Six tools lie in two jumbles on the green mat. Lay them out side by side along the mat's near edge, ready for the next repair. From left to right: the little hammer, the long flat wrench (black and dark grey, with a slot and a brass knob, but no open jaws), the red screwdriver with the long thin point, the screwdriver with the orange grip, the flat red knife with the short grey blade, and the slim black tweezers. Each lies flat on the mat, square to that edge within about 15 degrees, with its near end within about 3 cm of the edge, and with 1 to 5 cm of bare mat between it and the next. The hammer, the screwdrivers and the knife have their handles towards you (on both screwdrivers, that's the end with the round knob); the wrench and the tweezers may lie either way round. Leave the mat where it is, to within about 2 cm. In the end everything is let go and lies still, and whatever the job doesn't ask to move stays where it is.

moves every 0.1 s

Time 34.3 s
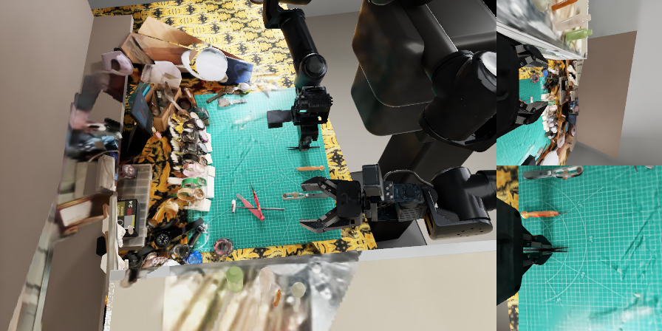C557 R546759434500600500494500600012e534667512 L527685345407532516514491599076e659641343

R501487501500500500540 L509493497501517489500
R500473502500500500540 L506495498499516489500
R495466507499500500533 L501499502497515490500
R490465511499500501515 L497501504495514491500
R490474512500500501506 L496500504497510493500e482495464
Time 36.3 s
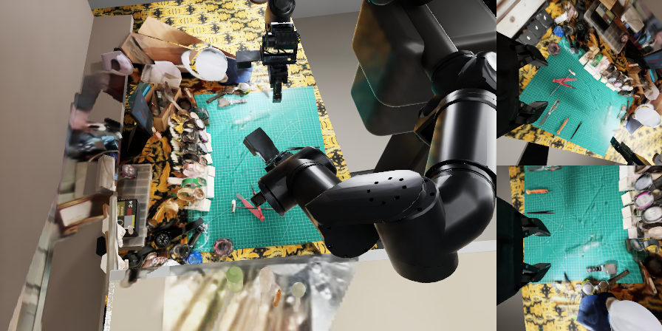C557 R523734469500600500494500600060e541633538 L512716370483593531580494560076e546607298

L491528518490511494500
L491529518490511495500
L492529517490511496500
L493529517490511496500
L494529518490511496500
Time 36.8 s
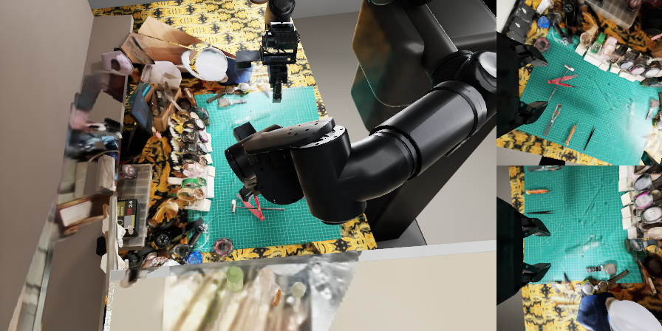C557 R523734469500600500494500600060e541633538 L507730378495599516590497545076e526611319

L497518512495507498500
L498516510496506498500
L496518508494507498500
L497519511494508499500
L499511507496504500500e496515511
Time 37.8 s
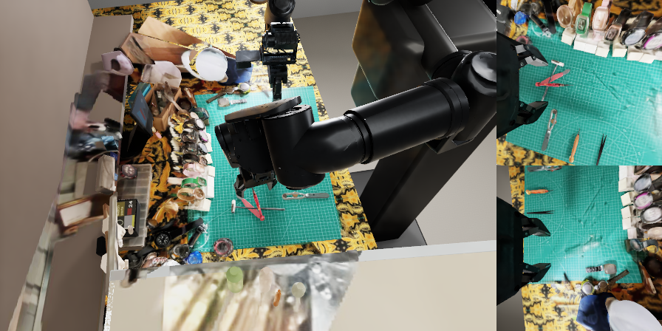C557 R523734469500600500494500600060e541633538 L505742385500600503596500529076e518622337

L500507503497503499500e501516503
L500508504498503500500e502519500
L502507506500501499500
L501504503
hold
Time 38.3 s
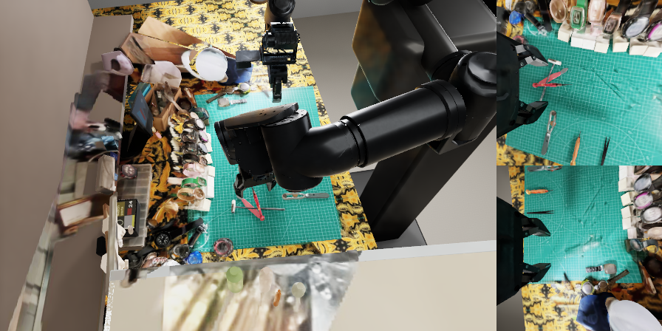C557 R523734469500600500494500600060e541633538 L504745386500600500597500526076e518627339

hold
hold
L500500501500501500460
L500500500500501500460
L500500500500500500465
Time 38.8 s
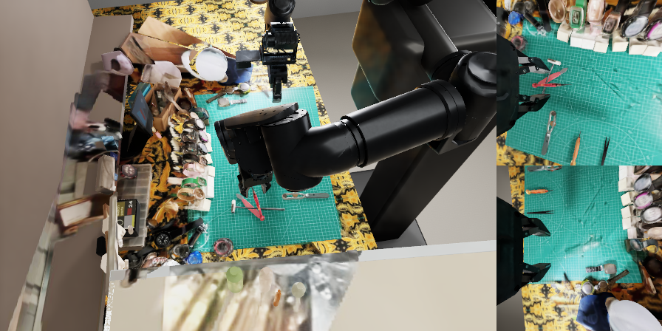C557 R523734469500600500494500600060e541633538 L504745386500600500597500525041e518627339

L500500500500500500484
L501500500500500500494
hold
hold
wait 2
L501504500
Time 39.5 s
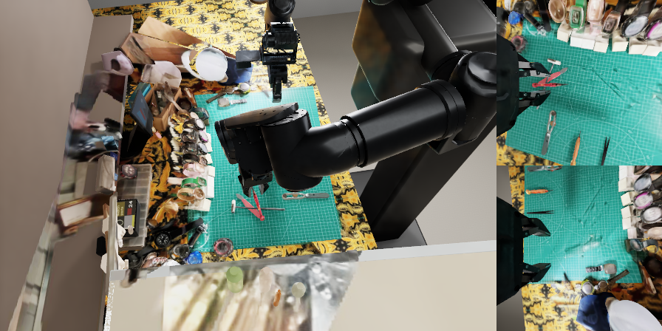C557 R523734469500600500494500600060e541632538 L505745386500600500597500525030e518627339

L501507501
L501509501499499500500
L501509501e504516497
L502508501e505518494
L503508502501498500500
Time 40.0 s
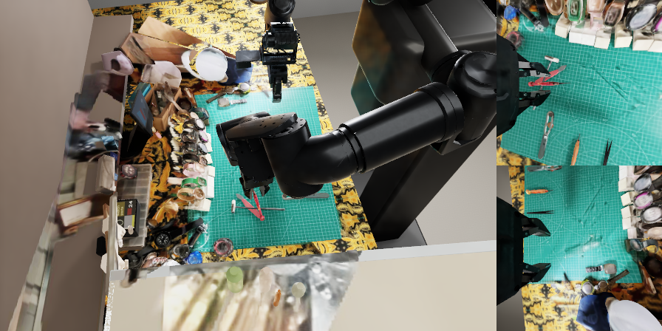C557 R523734469500600500494500600060e541632538 L505749387500600499597500526030e519633339

L501507501
L500504500
hold
hold
hold
L498508499
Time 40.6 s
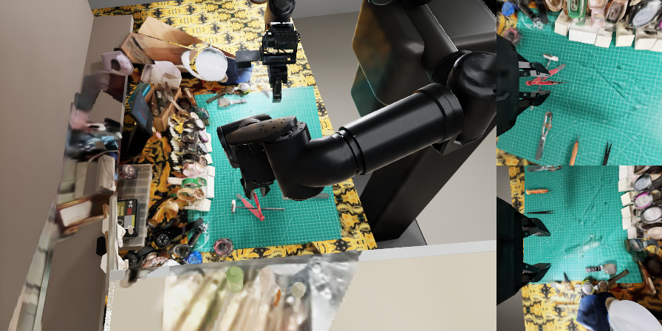C557 R523734469500600500494500600060e541632538 L505750387500600499596500527030e519635339

L498516499500498500500
L501518499
L502516500e506517500
L502509500e506514497
L503504501
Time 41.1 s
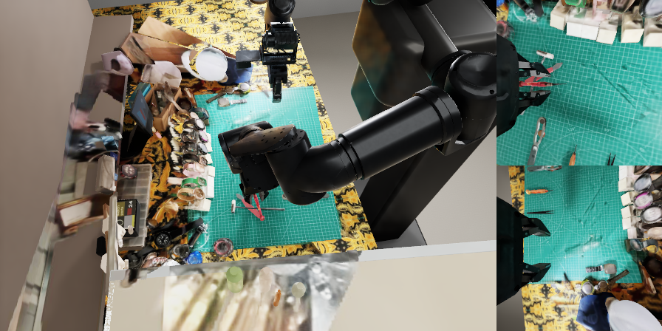C557 R523734469500600500494500600060e541632538 L505757387500600499596500528030e521641339

L501501500501500499470
L500501499500500500470
L500500499500500500481
L501500499500500500491
L501500499500500500491
L500500499500500500491
L500490499
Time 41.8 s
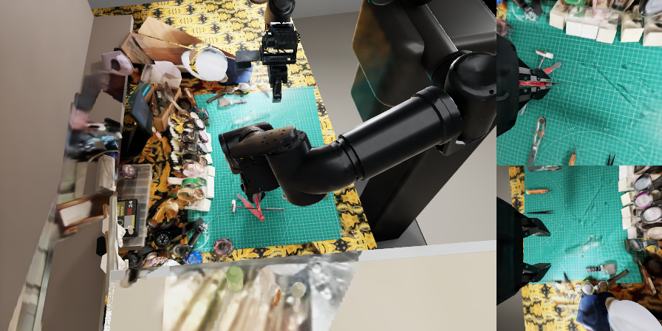C557 R523734469500600500494500600060e541632538 L506756387500600500596500528010e521640339

L500481499
L498468499
L497461499e500484485
L496474500e501492489
L497491502
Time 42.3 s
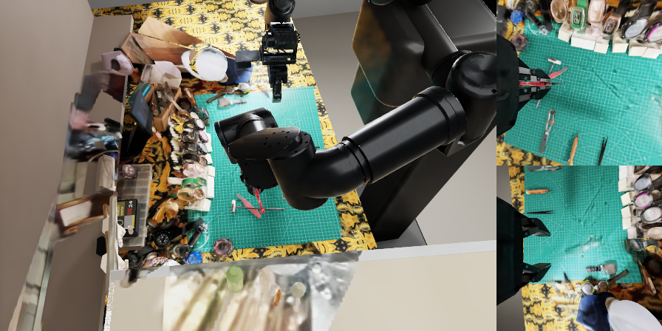C557 R523734469500600500494500600060e541632538 L505744387500600500596500528010e521635334

hold
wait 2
L509495501499493499491
L517491503498486499491
L522490507497483499491
L524490508496483499491
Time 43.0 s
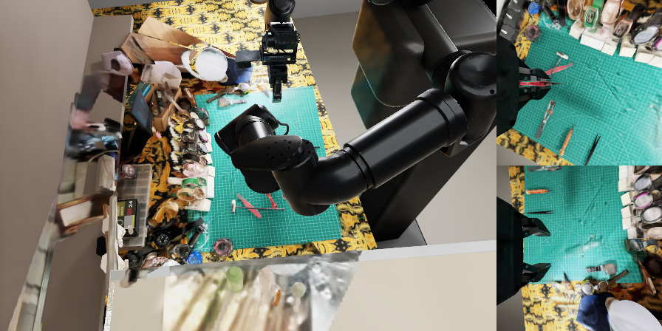C557 R523734469500600500494500600060e541632538 L512740388501600495589501546010e522638333

L525491509495483499491
L525492509494483500491
L527494510493483500491
L528497510493484499491
L528500511494484500491
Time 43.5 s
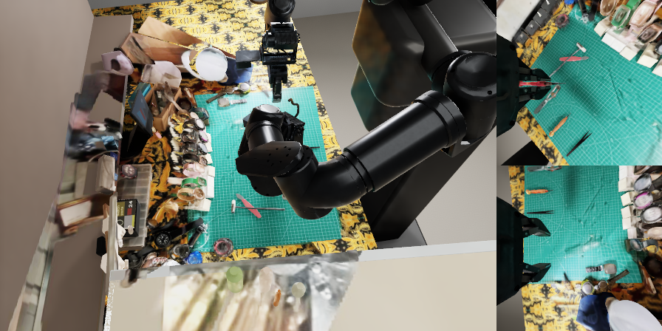C557 R523734469500600500494500600060e541632538 L524737392504599484569509571010e524643333

L527502511494484501491e506515502
L526505511496483500491
L523507511498483500491
L521509510500482500491
L518510510502481500491e506508497
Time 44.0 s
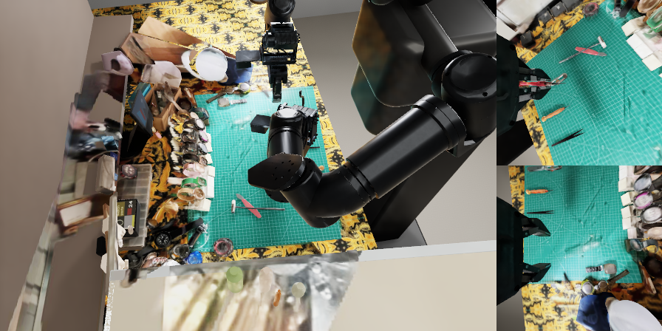C557 R523734469500600500494500600060e541632538 L535740398508598482543513589010e528651332

L516512509503482499491e504505496
L513512506503483500491
L512514506504482499491
L513515507505482499491
L510517507506483499491e511511493
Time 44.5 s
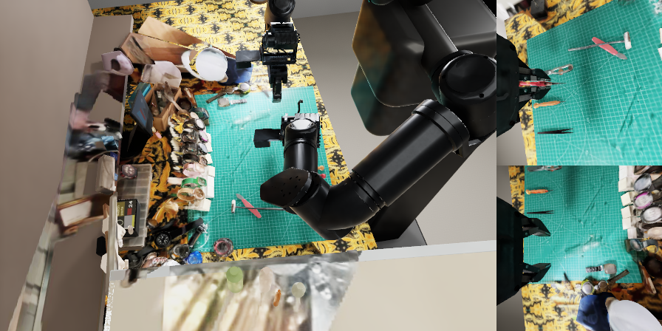C557 R523734469500600500494500600060e541632538 L541747402512599493512506599010e533657329

L510517507506485498491e510509494
L506513502503490499491
L504512501501494499491
L502511500501496500491
L501510500
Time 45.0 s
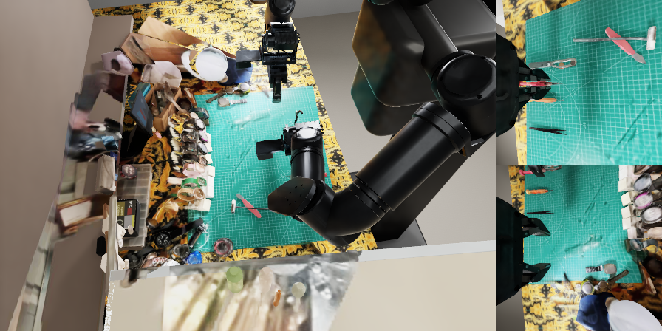C557 R523734469500600500494500600060e541632538 L543753404514599499498501600010e537660327

L502509500
L501509500500498500491
L501508501
L501508502501499500491
L501506502
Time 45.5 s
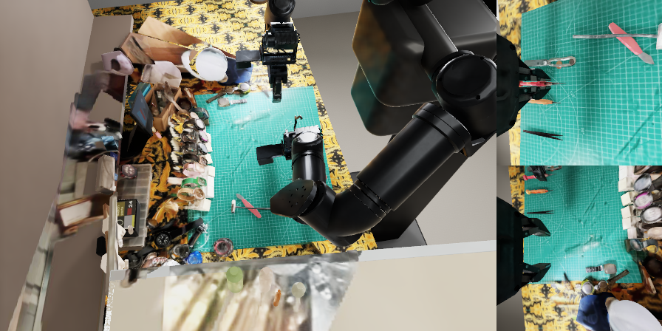C557 R523734469500600500494500600060e541632538 L543757403514599500496500600010e538662328

L501503501
hold
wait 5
L500503500
L500506499
L501505499500499499514
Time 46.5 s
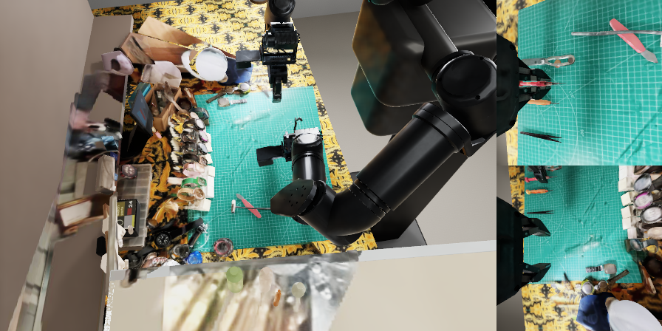C557 R523734469500600500494500600060e541632538 L543758403514599501496500600011e538662328

L501502500500499499512
L500500500500500500509
hold
hold
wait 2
L496488497497499501500
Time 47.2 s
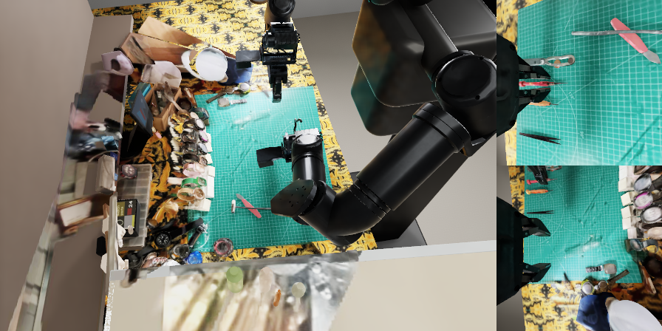C557 R523734469500600500494500600060e541632538 L543759403514599501495500600020e538663328

L493476494494499502500
L483478488489498505500
L475485481484496507500
L472491480484498508500
L472494480485500508500e481484516
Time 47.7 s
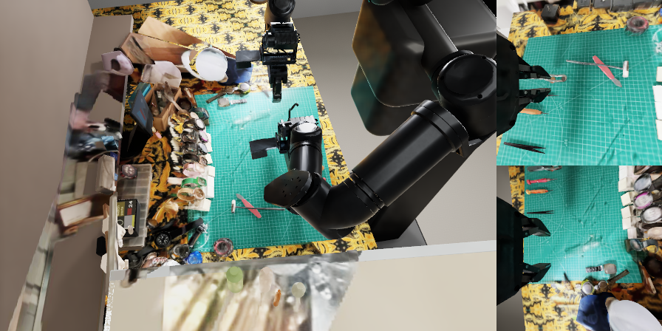C557 R523734469500600500494500600060e541632538 L534750395505597477491523597020e534658330

L471497478490502508500e480479510
L469497477494505508500
L468498477502507505500
L470498479509508502500
L478498483506504501500
